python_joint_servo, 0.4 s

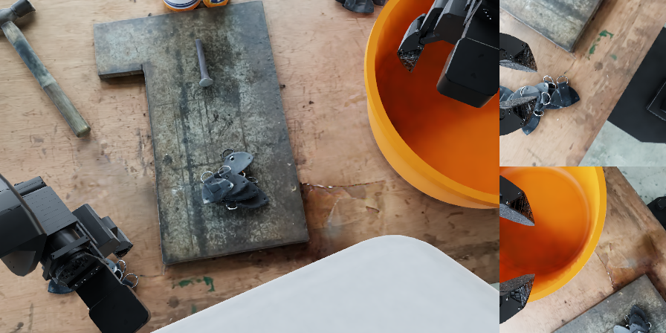R joints -77 -66 75 -108 7 -15 92, 420 -281 213, 0 0 -100, 56 83 0, 67. L joints 72 122 41 -139 -11 25 -59, 278 193 78, -2 1 -100, -52 86 2, 33. Camera 144 12 839, 30 -5 -95, -17 -99 0
right.servo_j([-1.338, -1.148, 1.303, -1.878, 0.118, -0.263, 1.598])
right.gripper.move(0.067)
left.servo_j([1.251, 2.135, 0.711, -2.425, -0.195, 0.429, -1.023])
left.gripper.move(0.033)

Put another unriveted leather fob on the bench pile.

right.gripper.move(0.066)
left.servo_j([1.384, 2.520, 0.968, -2.065, 0.028, 0.411, -1.026])
left.gripper.move(0.034)
